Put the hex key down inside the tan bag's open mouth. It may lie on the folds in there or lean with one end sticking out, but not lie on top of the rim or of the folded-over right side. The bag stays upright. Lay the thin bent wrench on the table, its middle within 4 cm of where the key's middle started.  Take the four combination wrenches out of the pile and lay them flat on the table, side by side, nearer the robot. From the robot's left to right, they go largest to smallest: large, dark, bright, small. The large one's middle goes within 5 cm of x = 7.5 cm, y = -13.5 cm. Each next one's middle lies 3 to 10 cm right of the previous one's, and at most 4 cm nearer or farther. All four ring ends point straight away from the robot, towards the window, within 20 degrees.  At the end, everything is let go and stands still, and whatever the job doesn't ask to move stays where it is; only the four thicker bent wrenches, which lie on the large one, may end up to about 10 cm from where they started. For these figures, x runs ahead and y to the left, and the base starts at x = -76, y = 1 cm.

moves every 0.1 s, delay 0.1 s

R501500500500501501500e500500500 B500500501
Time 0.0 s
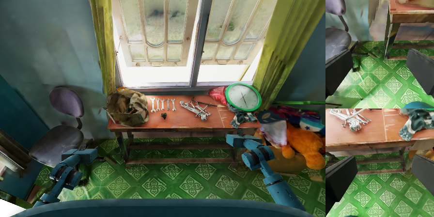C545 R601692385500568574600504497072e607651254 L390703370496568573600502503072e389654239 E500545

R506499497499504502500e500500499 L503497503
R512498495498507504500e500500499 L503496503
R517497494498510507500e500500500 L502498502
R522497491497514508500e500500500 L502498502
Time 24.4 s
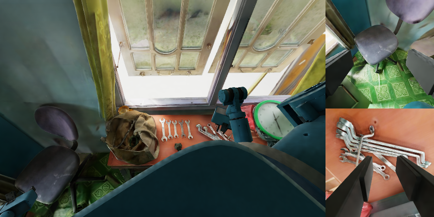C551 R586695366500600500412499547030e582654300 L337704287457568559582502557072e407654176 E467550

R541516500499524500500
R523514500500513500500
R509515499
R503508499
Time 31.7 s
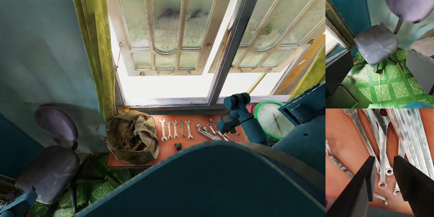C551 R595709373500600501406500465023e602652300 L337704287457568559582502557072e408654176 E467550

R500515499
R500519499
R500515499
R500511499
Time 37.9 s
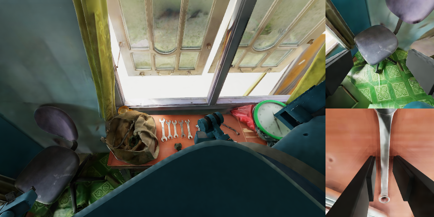C551 R562717351500600500400500497022e580655280 L337704287457568559582502557072e408654176 E467550

R507473505500496500500
R516466510501492500500e518501520
R536479520501483500500e539499525
R554495528500475500500
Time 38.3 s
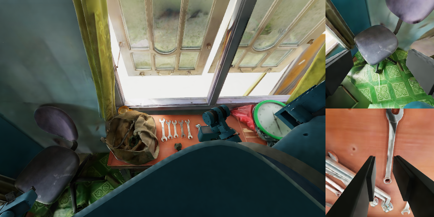C551 R567706353500600500401500487022e586654285 L337704287457568559582502557072e408654176 E467550

R562499531501475499500
R563499530501474499500
R560500528500474499500
R558501528500475499500e545483520
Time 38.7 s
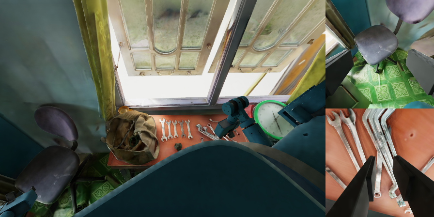C551 R591706366499600500414500448022e608651295 L337704287457568559582502557072e408654176 E467550

R539513519500485499500e524490510
R520525510500495499500
R507523502
R502517499
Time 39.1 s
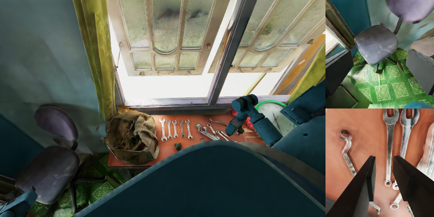C551 R605713373500600500426500433022e618647300 L337704287457568559582502557072e408654176 E467550

R500509499
R500503500
hold
hold
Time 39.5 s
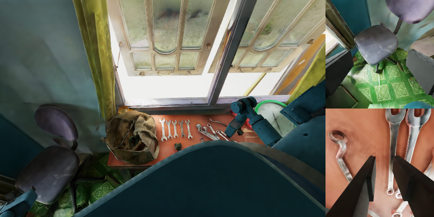C551 R605716373500600500426500433022e618647299 L337704287457568559582502557072e408654176 E467550

hold
R501500500
R501501500
R501502500500499501500
R501502500
R501502500
R500502500
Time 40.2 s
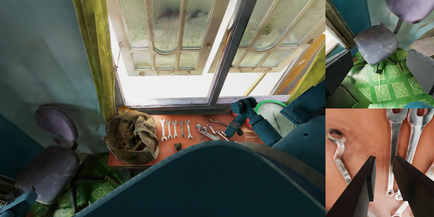C551 R605717373500600500427500432022e618647299 L337704287457568559582502557072e408654176 E467550

R500502500
R500502500
R500502500
R500502500
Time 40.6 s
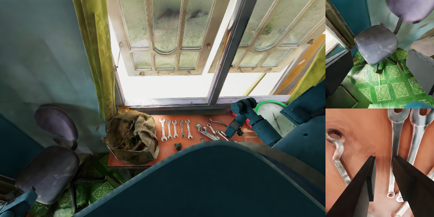C551 R605717373500600500427500432022e618647299 L337704287457568559582502557072e408654176 E467550

R500502500
R500502500
R500500500
R500500500
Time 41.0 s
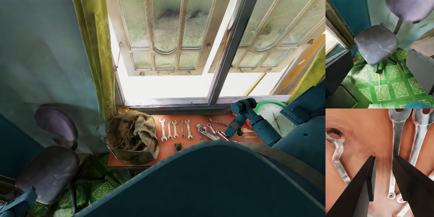C551 R605718373500600500427500432022e618647299 L337704287457568559582502557072e408654176 E467550

R500499500
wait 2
R501499501
R502500501
R502500501
R502500502
R502500502
R501500502
R501500501
R502500501
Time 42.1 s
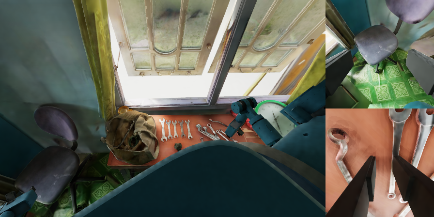C551 R606718374500600500427500432022e619647300 L337704287457568559582502557072e408654176 E467550

hold
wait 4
R500498500
R500496500500501499500
R496497497
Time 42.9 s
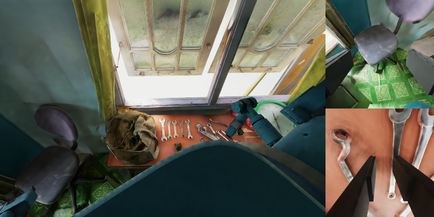C551 R607718374500600500426500432022e619647300 L337704287457568559582502557072e408654176 E467550

R491499493
R494502495
R498504498
R500504500
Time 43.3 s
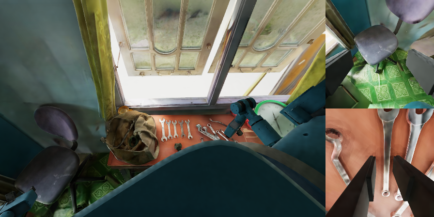C551 R605717373500600500426500433022e618647299 L337704287457568559582502557072e408654176 E467550

R500504500
R500502500500500500478
R500501500500500500478
R500500500500500500490
